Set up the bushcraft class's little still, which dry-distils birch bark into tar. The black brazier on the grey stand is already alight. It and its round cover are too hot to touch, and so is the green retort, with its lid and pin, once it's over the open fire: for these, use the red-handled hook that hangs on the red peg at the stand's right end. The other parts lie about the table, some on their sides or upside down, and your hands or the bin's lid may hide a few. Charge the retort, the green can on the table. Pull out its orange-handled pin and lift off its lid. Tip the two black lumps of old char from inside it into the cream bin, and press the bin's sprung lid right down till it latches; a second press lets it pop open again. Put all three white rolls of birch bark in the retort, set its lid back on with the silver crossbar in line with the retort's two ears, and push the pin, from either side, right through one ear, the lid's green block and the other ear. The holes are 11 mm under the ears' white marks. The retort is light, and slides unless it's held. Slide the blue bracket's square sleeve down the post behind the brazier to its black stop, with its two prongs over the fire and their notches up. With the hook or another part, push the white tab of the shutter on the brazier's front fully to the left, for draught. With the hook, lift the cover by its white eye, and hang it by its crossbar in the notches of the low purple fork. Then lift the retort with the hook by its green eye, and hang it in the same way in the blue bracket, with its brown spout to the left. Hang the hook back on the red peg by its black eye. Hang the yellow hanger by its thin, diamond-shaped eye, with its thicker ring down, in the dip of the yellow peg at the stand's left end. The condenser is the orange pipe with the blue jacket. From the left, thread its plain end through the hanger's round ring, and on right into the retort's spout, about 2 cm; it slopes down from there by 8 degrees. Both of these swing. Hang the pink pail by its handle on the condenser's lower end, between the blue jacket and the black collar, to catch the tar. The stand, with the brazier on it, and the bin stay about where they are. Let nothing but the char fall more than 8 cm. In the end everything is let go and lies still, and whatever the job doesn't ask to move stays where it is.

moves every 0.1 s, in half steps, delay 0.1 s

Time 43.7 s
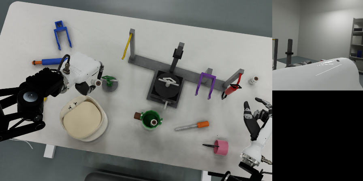C575 R586691295466474590594490533025e573694175 L478686307535592482544501590022e400608265

L609510447471498466490
L606536448471498466490
L589568446471500470490e552556551
L579586448474502472490e552576551
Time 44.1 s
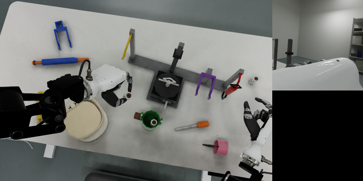C575 R586691295466474590594490533025e573694175 L500691296557574466544507589022e408616273

L558598453477500479490
L544598457481500483490
L530576469488502488490
L519558477491502493490
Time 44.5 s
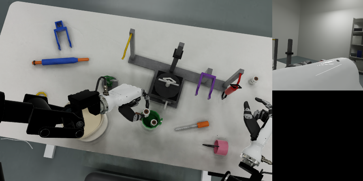C575 R586691295466474590594490533025e573694175 L510711288566560456546513588022e415631280

L511528490495500495490e500540502
L503510495e494520499
hold
hold
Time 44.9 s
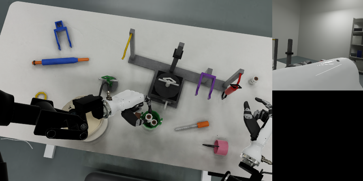C575 R586691295466474590594490533025e573694175 L511713287567559455547513587022e416636281

hold
L498510502495498505490
L496522503490498512490
L498524500493498507490
L498520500
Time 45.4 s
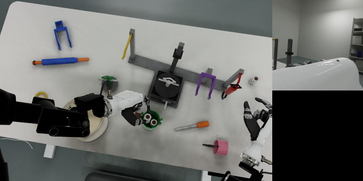C575 R586691295466474590594490533025e573694175 L510716288565560453545520587022e417637281

L495526497
L498530498
L500530498
L500528498e498532498
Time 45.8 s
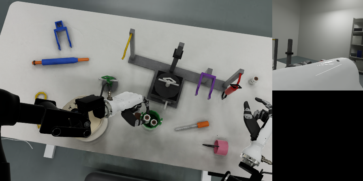C575 R586691295466474590594490533025e573694175 L509722287565560453545520587022e417641281

L502518498500500500516e495524497
L502506498498500500516
L502500500500500500510
hold
